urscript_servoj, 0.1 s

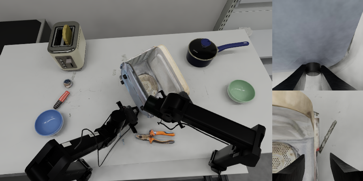R joints 58 97 91 -85 35 127, 241 -118 157, 52 -30 -80, -83 -43 -37, 37. L joints -45 79 25 30 -2 37, 275 46 52, 64 -62 -45, -76 -41 -51, 21. Camera -41 53 857, 47 -2 -88, -7 -100 -2
servoj([1.0064, 1.6856, 1.5846, -1.4884, 0.6124, 2.2089]) # right
rq_move(147) # right
servoj([-0.7820, 1.3839, 0.4403, 0.5234, -0.0359, 0.6492]) # left
rq_move(193) # left

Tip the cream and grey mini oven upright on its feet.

servoj([1.0088, 1.6878, 1.5818, -1.4785, 0.6134, 2.2121]) # right
rq_move(165) # right
servoj([-0.7628, 1.3971, 0.4501, 0.5327, 0.0018, 0.6572]) # left
rq_move(255) # left
